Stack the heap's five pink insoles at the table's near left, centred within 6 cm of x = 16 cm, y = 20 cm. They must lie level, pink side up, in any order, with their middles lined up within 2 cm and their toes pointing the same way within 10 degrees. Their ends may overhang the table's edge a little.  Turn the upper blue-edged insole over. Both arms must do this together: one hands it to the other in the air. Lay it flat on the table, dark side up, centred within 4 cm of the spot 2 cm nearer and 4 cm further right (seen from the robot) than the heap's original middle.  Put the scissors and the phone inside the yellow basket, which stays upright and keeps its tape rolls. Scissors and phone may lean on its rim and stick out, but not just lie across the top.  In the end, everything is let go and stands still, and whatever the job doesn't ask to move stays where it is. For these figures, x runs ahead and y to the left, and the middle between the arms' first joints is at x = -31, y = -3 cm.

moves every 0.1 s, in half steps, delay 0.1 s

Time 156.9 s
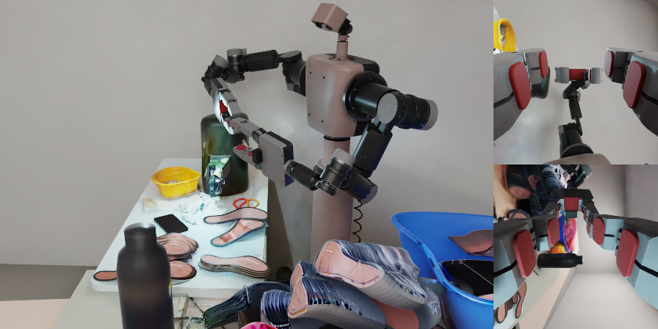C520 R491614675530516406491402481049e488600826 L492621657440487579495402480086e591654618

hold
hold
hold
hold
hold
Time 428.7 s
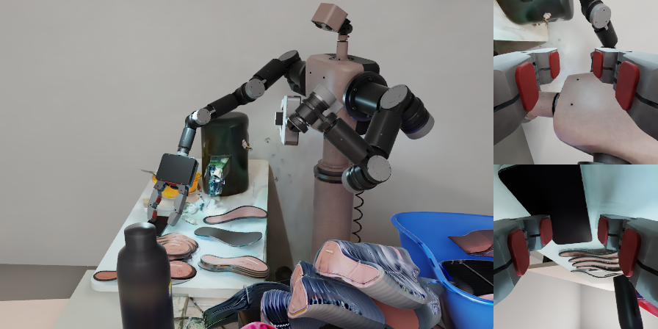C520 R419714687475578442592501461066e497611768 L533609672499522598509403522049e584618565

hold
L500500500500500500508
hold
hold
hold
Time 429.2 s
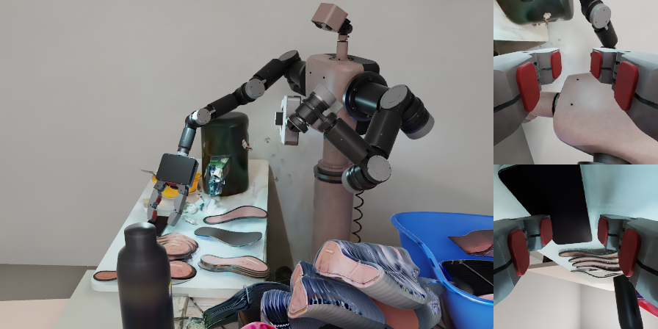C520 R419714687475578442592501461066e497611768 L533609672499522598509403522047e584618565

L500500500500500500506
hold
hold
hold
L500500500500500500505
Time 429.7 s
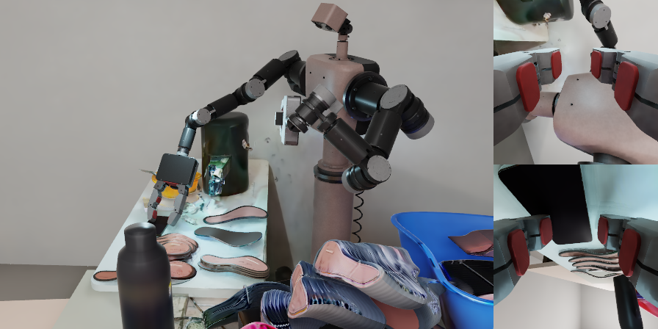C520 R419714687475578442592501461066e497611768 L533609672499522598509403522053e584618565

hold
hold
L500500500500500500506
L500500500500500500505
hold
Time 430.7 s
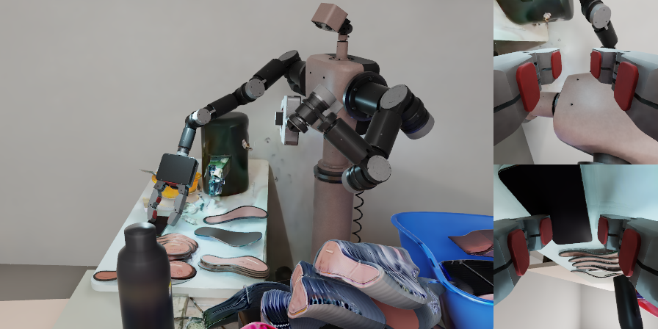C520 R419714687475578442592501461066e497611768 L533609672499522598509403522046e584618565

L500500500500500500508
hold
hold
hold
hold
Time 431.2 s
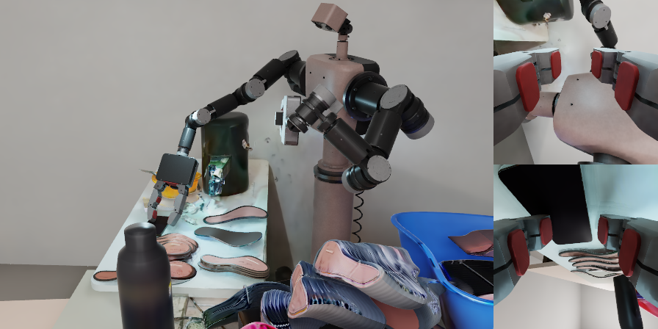C520 R419714687475578442592501461066e497611768 L533609672499522598509403522054e584618565

hold
hold
L500500500500500500506
L500500500
hold
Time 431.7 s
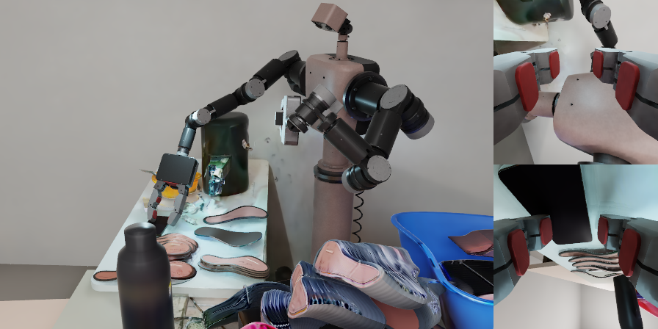C520 R419714687475578442592501461066e497611768 L533609672499522598509403522052e584618565

hold
L500500500500500500506
hold
hold
hold
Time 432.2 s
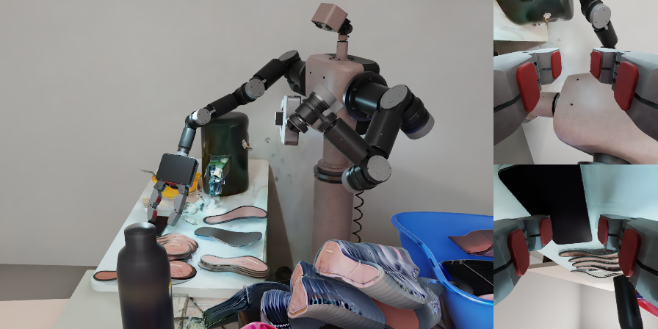C520 R419714687475578442592501461066e497611768 L533609672499522598509403522045e584618565

L500500500500500500507
hold
hold
hold
L500500500500500500505
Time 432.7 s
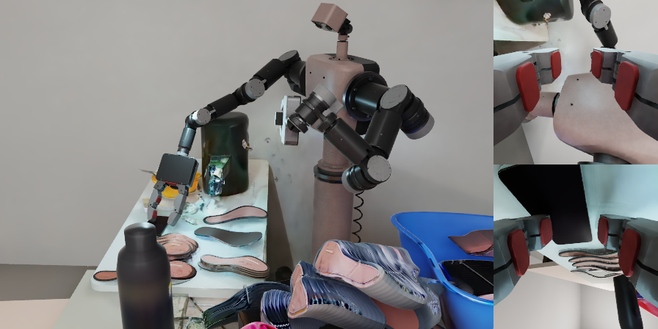C520 R419714687475578442592501461066e497611768 L533609672499522598509403522053e584618565

hold
hold
L500500500500500500507
hold
hold
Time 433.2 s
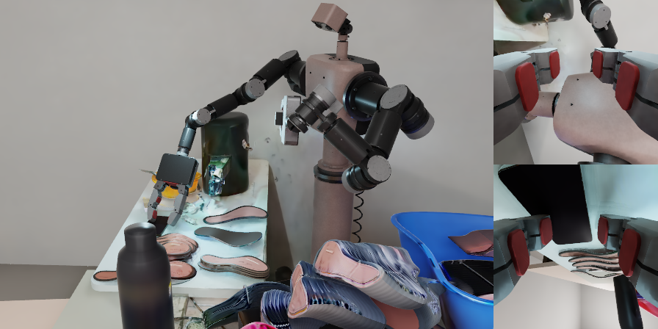C520 R419714687475578442592501461066e497611768 L533609672499522598509403522048e584618565

hold
L500500500500500500506
hold
hold
hold
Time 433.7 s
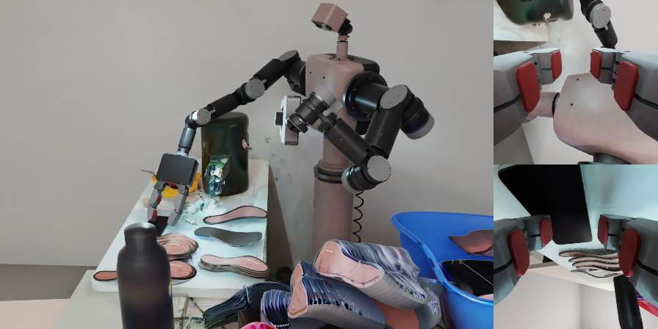C520 R419714687475578442592501461066e497611768 L533609672499522598509403522047e584618565

L500500500500500500506
hold
hold
hold
L500500500500500500505
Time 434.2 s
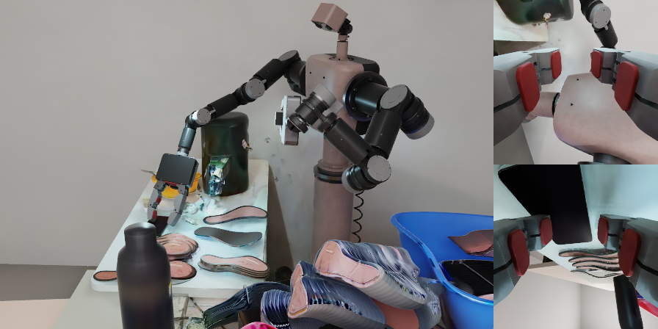C520 R419714687475578442592501461066e497610768 L533609672499522598509403522053e584618565

R500490500500500500540
R500478500500500500540
R499458502500500500514 L500500500500500500505
R498446506 L500502500500500500505
R497448503e459394542
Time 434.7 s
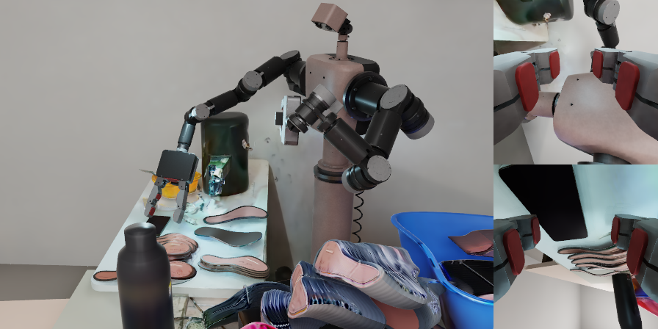C520 R420707688476579443593501462106e497606767 L533609672499522598509403522050e584618565

R505462498e434376570
R491436471492498504500e432384571 L500500500500500500506
R486430457489496507500e438398565
R481438459491498507500e441414562
R479450471492500505500e445424563
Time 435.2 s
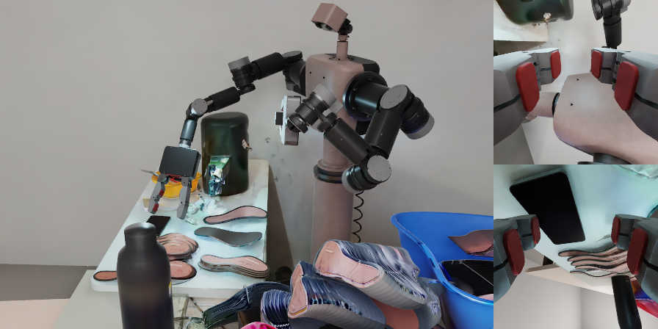C520 R423707690477580444592499461106e498600765 L533609672499522598509403522046e584618565

R482466485495500502500e447434564 L500500500500500500506
R485478495e450444567
R488490504e456452567
R495494502e460458568
Re469470567 L500500500500500500507
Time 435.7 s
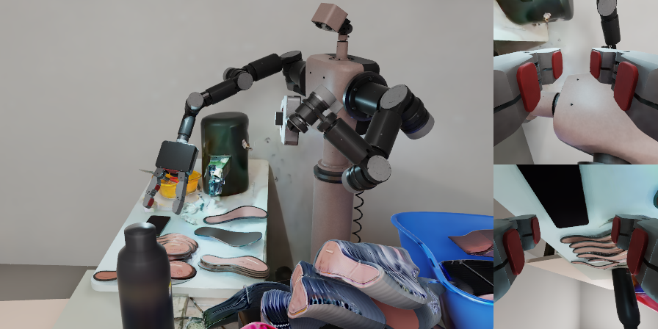C520 R419701688475578443592501461106e495594765 L533609672499522598509403522052e584618565

R507504498e477482564 L500500500
R506508502e482486561 L500500500
R503508503e482488560
R503506503e482486560 L500500500500500500506
R503506503e482484561 L500500500
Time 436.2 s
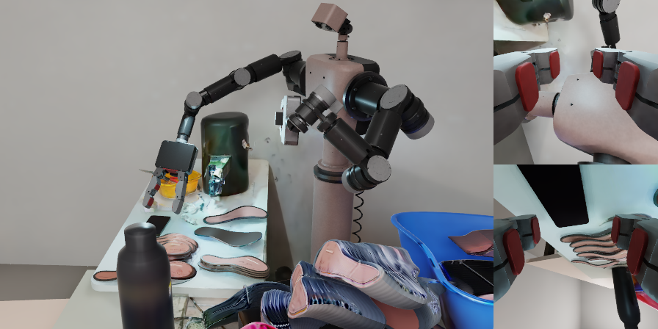C520 R420701688476578442592500461106e494593766 L533609672499522598509403522052e584618565

R501504503e482486560
Re482484561
Re482484560 L500500500500500500506
Re482484560
Re482484560
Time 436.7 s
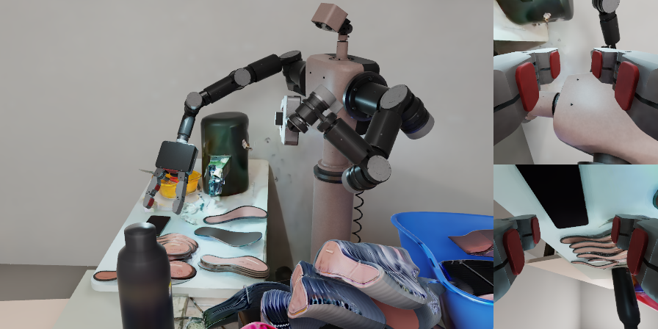C520 R420701688476578442592500461106e494593766 L533609672499522598509403522046e584618565

Re482484560
Re482484560 L500500500500500500506
Re482484560
Re482484560
Re482484560
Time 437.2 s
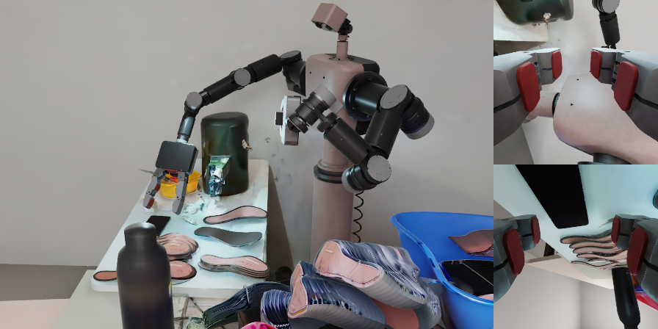C520 R420701688476578442592500461106e494593766 L533609672499522598509403522049e584618565

Re482484560 L500500500500500500505
Re482484560
Re482484560
Re482484560 L500500500500500500506
Re482484560
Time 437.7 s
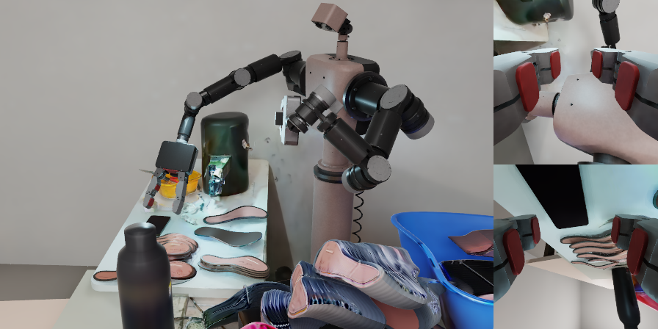C520 R420701688476578442592500461106e494593766 L533609672499522598509403522053e584618565

Re482484560
Re482484560
Re482484560 L500500500500500500506
Re500496500
R496500501500502500500e500496500
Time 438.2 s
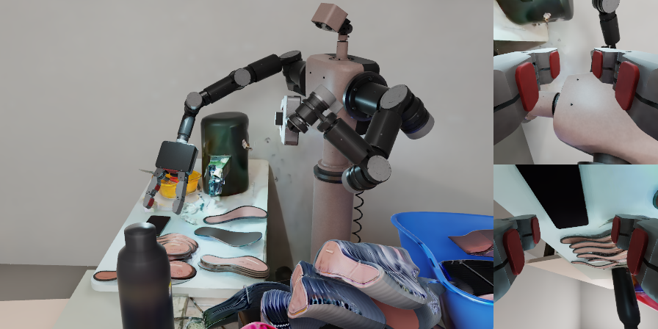C520 R420701688476578442592500461106e494593766 L533609672499522598509403522048e584618565

R492498499499504502500e501498498
R489496500e503496499 L500500500500500500507
R485494501499504502500e503502497
R481494499499506504500e506502496
R477490500501506504500e507502494
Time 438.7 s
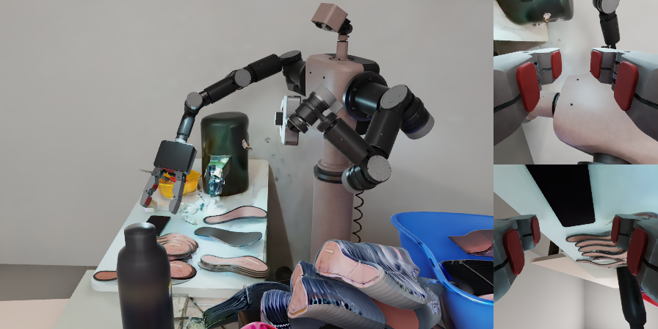C520 R416701688472577443591502458106e494594766 L533609672499522598509403522046e584618565

R471486498499508504500e507504494 L500500500500500500506
R470484495498508506500e507504494
R470482495497508508500e508504495
R469480493497508508500e508508495
R463474491497508508500e508510496 L500500500500500500505
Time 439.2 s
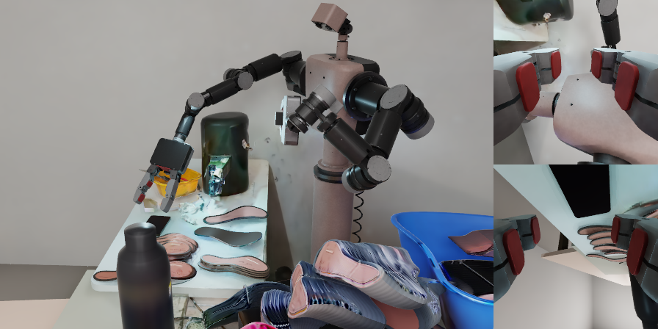C520 R408696687463574444587505450106e496595764 L533609672499522598509403522053e584618565

R469472485495506507500e505508498
R473470482493506508500e507506498
R472466477493506508500e507508498 L500500500500500500506
R473462475493504508500e506512500
R481466470493502508500e504510499
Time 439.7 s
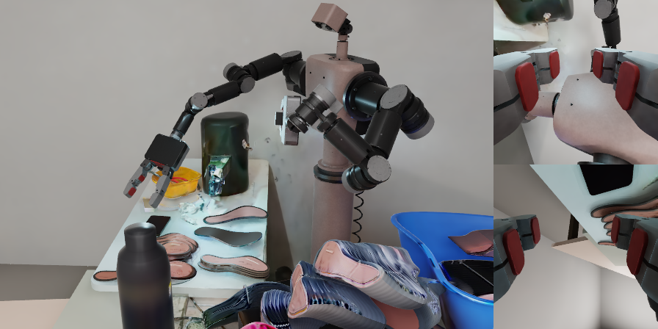C520 R400688682455568442583508445106e498597764 L533609672499522598509403522050e584618565

R487464465492502505500e504508499
R493464461492500505500e504508501 L500500500500500500506
R499466457490500505500e503508503
R508470456490498503500e502506505
R513476458493496502500e500506506
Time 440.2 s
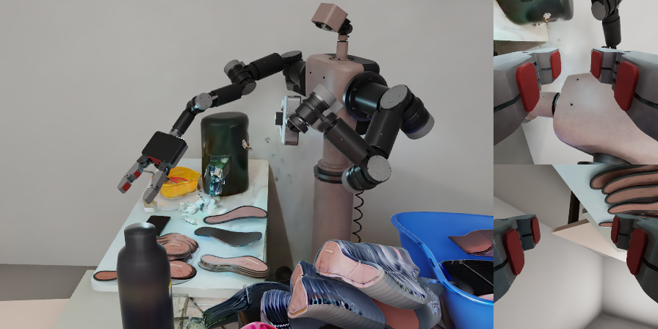C520 R399679671452561436582506444106e499599764 L533609672499522598509403522046e584618565

R518478456491496501500e499504508 L500500500500500500507
R526486458492496499500e500500506
R531490460494494498500e497500509
R533500467497494497500e493504512
R536508471498494495500e491504512 L502500501500500500506
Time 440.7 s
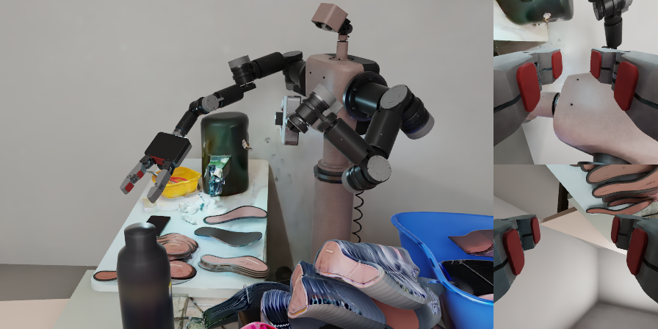C520 R406676660456557430585500447106e499599765 L533609672499522598509403522053e584618565

R539512474498494493500e491504514
R540522485501496492500e491502514
R540524489502496490500e493496508
R536532500502500488500e493488508 L500500500500500500506
R534536506502500488500e490482509
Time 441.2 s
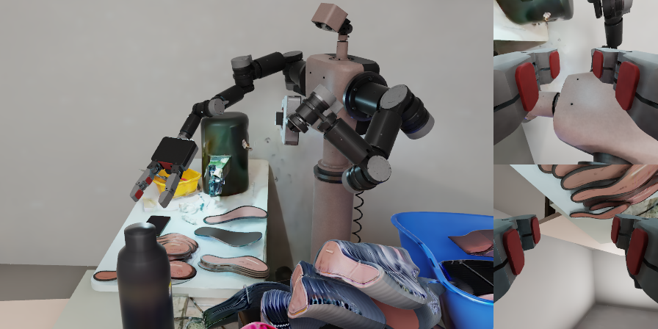C520 R416680656463560429586492449106e497599767 L533609672499522598509403522052e584618565

R529538515503502491500e488476510
R522538523506504489500e486474510
R516540531508504490500e493478502 L500500500500500500505
R510538536508506490500e493480502
R504538542507508492500e495482502
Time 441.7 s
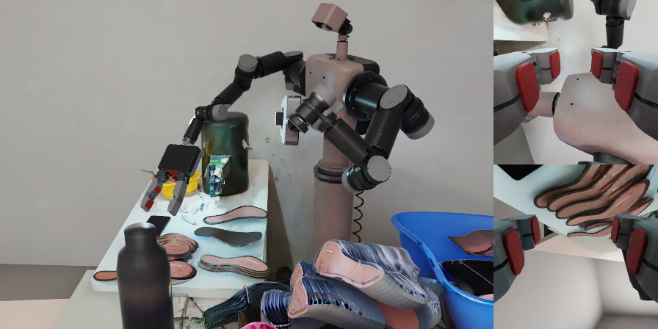C520 R422692663468568434583485445106e496595768 L533609672499522598509403522046e584618565

R496534545509508493500e496482501 L500500500500500500506
R495532547509510493500e498486499
R491526548507512494500e496484499
R483524553508510495500e499484497
R480518548507512494500e499488496 L500500500500500500507
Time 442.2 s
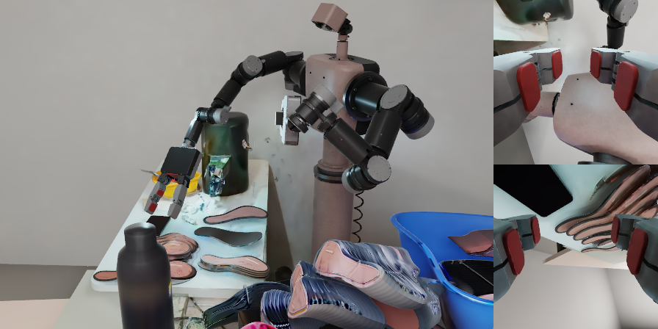C520 R421700676467574442575484436106e495591768 L533609672499522598509403522052e584618565

R479512546506512496500e499486497
R478510547505512498500e499486497
R478508543504510499500e499486497
R478504537504510499500e501490498 L500500500500500500507
R479502533504510499500e501492498
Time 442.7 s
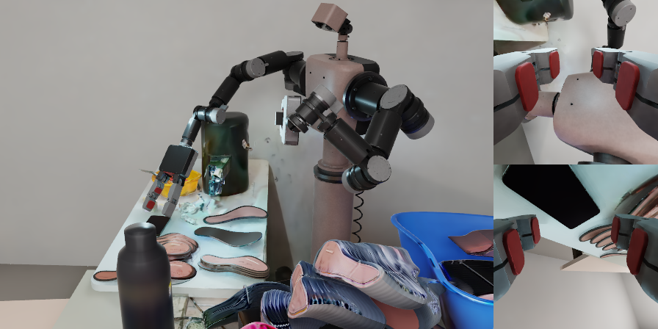C520 R415703687463578449567485428106e495588767 L533609672499522598509403522052e584618565

R483500528503506499500e501492498
R487500523502506501500e501494498
R491500514e501494498 L500500500500500500506
R497502508e501500498
Re500500500
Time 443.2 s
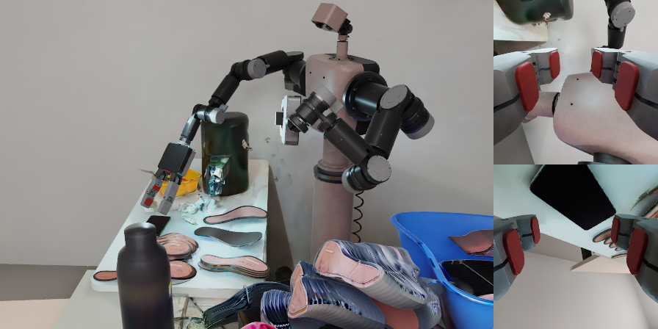C520 R411703693460578452564486424106e495586767 L533609672499522598509403522047e584618565

hold
L500500500500500500505
hold
hold
L500500500500500500507
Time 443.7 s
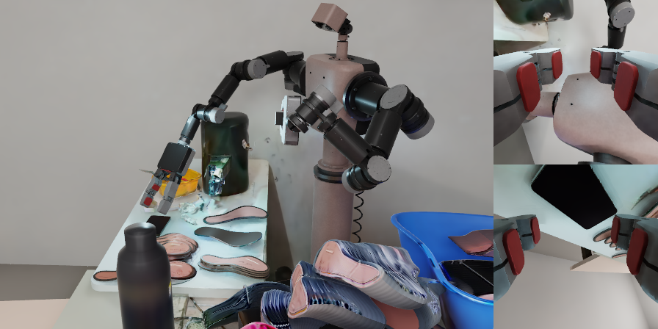C520 R411703693460578452564487425106e495586767 L533609672499522598509403522053e584618565

hold
hold
hold
L500500500500500500507
hold
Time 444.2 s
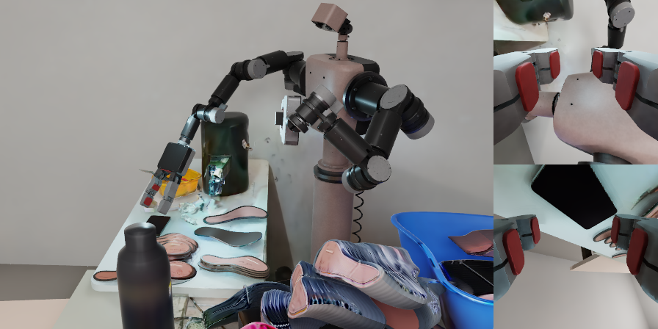C520 R411703693460578452564487425106e495586767 L533609672499522598509403522053e584618565

hold
hold
L500500500500500500507
hold
hold
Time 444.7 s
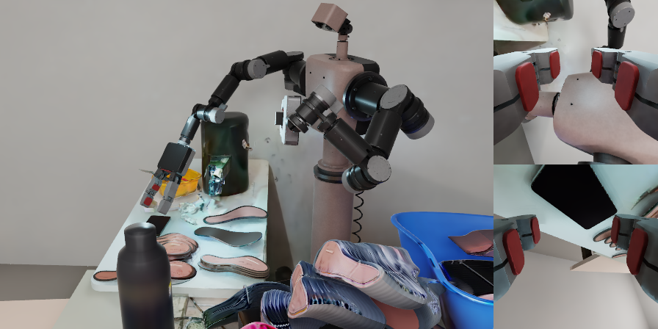C520 R411703693460578452564487425106e495586767 L533609672499522598509403522047e584618565

hold
L500500500500500500505
hold
hold
L500500500500500500505
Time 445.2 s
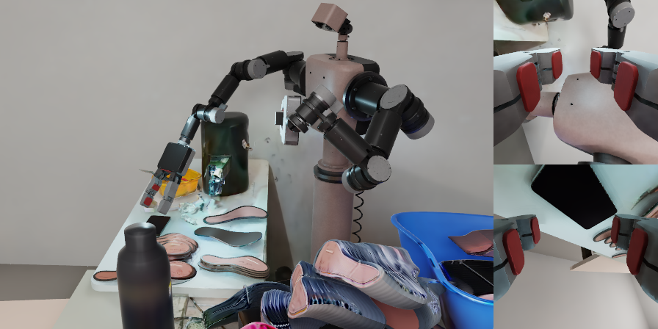C520 R411703693460578452564487425106e495586767 L533609672499522598509403522050e584618565

L500500500500500500505
hold
hold
L500500500500500500506
hold
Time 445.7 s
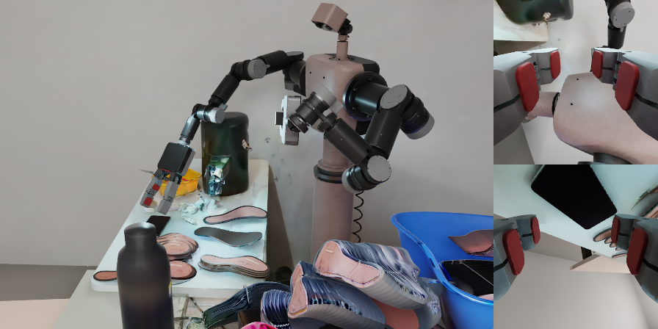C520 R411703693460578452564487425106e495586767 L533609672499522598509403522053e584618565

hold
hold
L500500500500500500508
hold
hold
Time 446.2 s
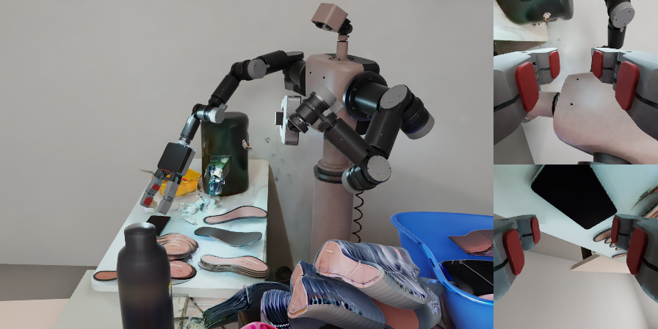C520 R411703693460578452564487425106e495586767 L533609672499522598509403522048e584618565

hold
L500500500500500500506
hold
hold
hold
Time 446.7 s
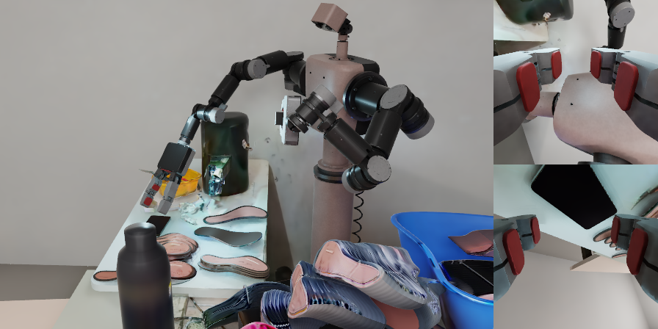C520 R411703693460578452564487425106e495586767 L533609672499522598509403522047e584618565

L500500500500500500506
hold
hold
hold
L500500500500500500505
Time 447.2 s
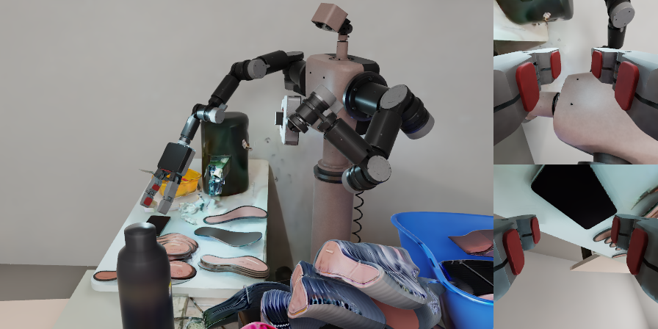C520 R411703693460578452564487425106e495586767 L533609672499522598509403522054e584618565

hold
hold
L500500500500500500506
hold
hold
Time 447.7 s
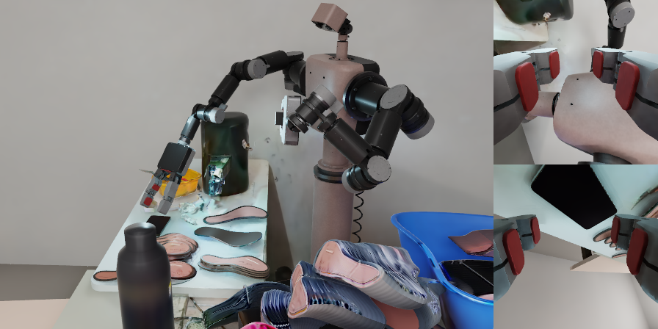C520 R411703693460578452564487425106e495586767 L533609672499522598509403522049e584618565

hold
L500500500500500500506
hold
hold
hold
